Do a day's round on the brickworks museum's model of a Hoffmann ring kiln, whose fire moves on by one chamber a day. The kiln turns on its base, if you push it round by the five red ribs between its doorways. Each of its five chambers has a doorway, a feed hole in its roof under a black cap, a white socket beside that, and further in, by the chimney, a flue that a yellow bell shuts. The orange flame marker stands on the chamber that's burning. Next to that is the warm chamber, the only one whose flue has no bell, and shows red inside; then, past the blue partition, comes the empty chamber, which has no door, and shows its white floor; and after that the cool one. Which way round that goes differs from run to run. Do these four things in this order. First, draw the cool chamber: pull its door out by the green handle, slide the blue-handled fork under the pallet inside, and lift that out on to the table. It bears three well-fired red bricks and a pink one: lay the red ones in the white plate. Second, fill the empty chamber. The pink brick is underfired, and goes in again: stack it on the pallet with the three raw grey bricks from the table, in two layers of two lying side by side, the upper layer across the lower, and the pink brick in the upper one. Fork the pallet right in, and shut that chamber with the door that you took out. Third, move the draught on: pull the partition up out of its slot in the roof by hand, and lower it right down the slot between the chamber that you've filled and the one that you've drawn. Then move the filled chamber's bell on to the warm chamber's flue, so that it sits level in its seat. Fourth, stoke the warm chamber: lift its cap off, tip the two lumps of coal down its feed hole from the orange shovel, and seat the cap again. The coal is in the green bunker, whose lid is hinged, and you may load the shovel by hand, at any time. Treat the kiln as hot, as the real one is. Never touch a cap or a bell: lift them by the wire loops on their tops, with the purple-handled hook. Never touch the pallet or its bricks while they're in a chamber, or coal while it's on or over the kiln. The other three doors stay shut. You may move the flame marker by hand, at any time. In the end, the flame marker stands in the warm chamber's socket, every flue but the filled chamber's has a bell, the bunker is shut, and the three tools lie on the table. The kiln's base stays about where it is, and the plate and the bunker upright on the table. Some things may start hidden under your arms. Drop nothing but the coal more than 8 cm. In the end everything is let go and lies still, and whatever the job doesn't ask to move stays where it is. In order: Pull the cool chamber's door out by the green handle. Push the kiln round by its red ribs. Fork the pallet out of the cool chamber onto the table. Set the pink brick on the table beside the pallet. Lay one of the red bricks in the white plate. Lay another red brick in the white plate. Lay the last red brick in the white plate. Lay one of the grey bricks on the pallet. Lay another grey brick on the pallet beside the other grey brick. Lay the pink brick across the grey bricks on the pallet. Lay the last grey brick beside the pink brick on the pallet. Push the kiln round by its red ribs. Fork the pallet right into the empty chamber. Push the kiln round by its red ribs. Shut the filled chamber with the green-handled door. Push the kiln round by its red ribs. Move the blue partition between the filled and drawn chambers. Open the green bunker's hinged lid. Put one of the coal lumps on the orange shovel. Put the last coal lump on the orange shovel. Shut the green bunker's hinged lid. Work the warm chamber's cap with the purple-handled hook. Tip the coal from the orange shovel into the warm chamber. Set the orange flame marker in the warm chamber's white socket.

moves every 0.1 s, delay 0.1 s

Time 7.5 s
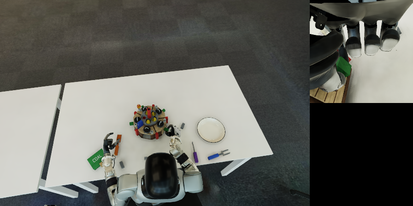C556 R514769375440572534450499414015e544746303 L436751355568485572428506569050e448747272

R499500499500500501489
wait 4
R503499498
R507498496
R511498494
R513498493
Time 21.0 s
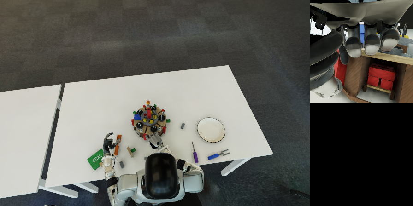C556 R485765355467584544551555434031e549745302 L436751355568485572428505569049e448747272

R520479497493511498500
R531488504492514496500
R540492504492514495500
R544495503493513495500
R543495499494511496500
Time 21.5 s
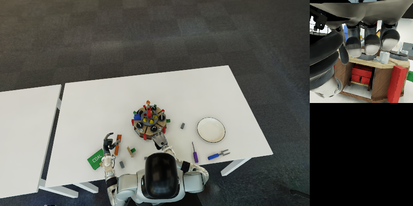C556 R498761354481591538543542420031e555744299 L436751355568485572428505569049e448747272

R542495497495510497500
R543496495495509497500
R530496497497506499500
R530497496497505499500
R534498494497506498500
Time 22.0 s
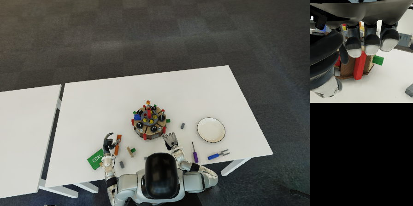C556 R516761351491594532536533413031e566738294 L436751355568485572428505569049e448747272

R541498492497506497500
R528496495498505499500
R529496495498504498500
R533497494498505498500
R542498491497505496500
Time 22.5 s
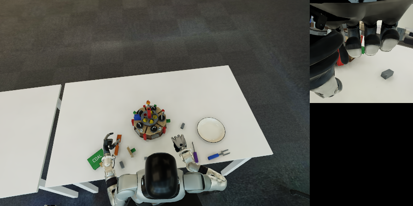C556 R529762348498596528532527409031e573732288 L436751355568485572428505569049e448747272

R530496495499504498500
R529496495499504498500
R533497493499504497500
R542498490498504495500
R529496495500503498500
